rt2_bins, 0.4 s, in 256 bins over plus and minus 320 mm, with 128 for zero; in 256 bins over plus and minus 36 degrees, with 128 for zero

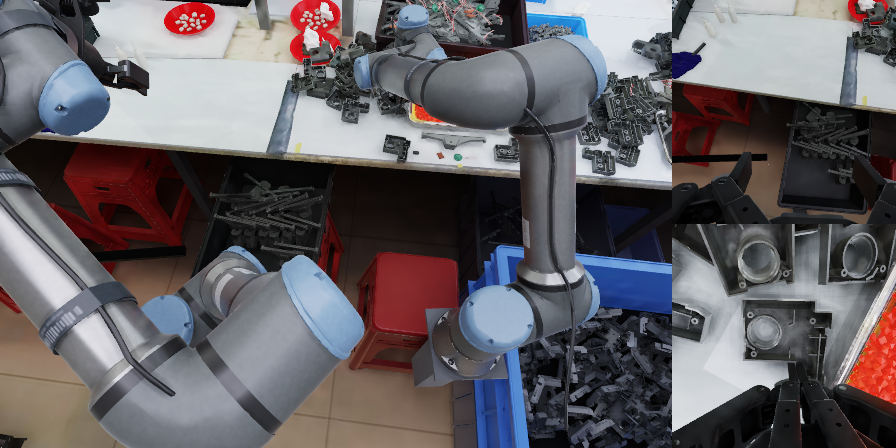R 715 -224 28, 0 0 -100, 23 -97 0, 2. L 375 364 440, 49 1 -87, -1 -100 -1, 88. Camera -187 -14 943, 48 0 -88, -3 -100 -1

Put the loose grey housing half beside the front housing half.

0 122 132 129 128 128 128 255 128 128 128 128 128 128 0
